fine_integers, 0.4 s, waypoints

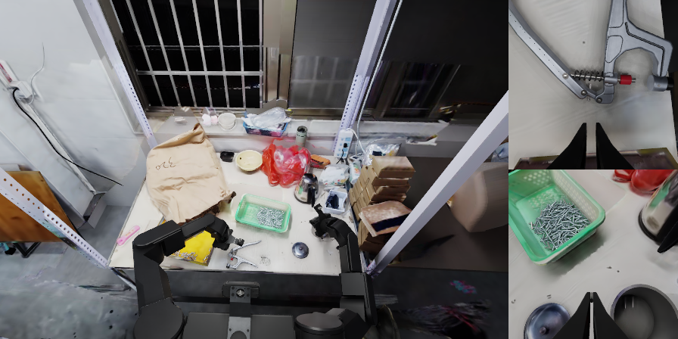R 540 -279 139, 56 51 -66, 64 -77 -5, 2. L 441 125 50, -3 -12 -99, -96 29 -1, 8. Camera -109 -54 1225, 67 4 -74, 5 -100 -2
54010,-27937,13878,-24539,-8601,-10905,240,44056,12484,5019,18211,-24428,1189,797

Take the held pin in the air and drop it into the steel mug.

56981,-33386,11713,-26524,-7688,-10176,0,44211,12584,3605,18419,-24402,965,817
